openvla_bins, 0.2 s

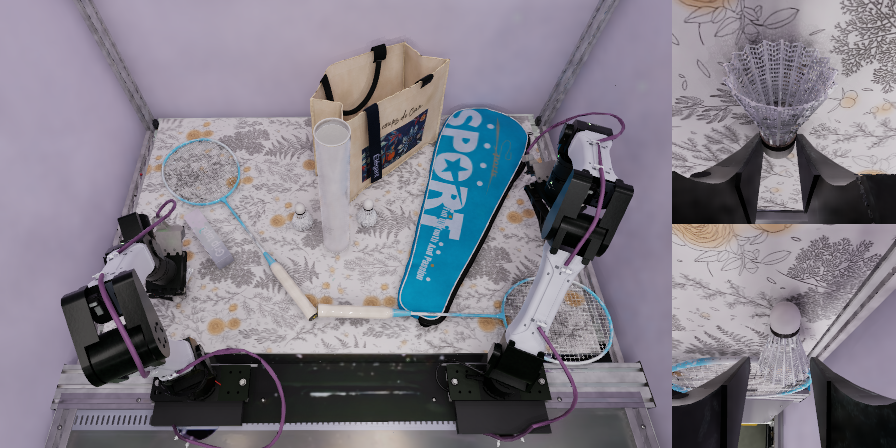R 518 9 1036, 5 64 76, 98 -18 9, 49. L -367 161 1005, 0 28 96, 100 -5 1, 25. Camera 961, -2 -51 -86

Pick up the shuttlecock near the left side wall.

128 134 138 128 128 128 150 128 128 128 128 128 128 0
